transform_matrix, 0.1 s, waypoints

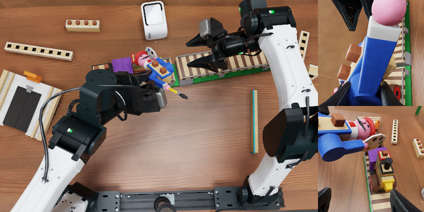R 368 -68 283, -1 91 -42, 100 1 0, 56. L 294 45 301, 64 -64 -43, -69 -23 -69, 29. Camera 22 33 910, 31 -2 -95, -3 -100 1
right matrix: -0.006 1.000 -0.007 0.368 0.419 0.009 0.908 -0.068 0.908 0.003 -0.419 0.283; gripper: 0.056
left matrix: -0.337 -0.688 0.643 0.294 -0.736 -0.233 -0.636 0.045 0.588 -0.687 -0.428 0.301; gripper: 0.029

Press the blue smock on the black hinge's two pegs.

right matrix: -0.025 0.999 -0.046 0.408 0.450 0.052 0.891 -0.050 0.893 0.002 -0.451 0.242
left matrix: -0.241 -0.570 0.786 0.318 -0.825 -0.306 -0.475 0.069 0.511 -0.763 -0.396 0.291; gripper: 0.000
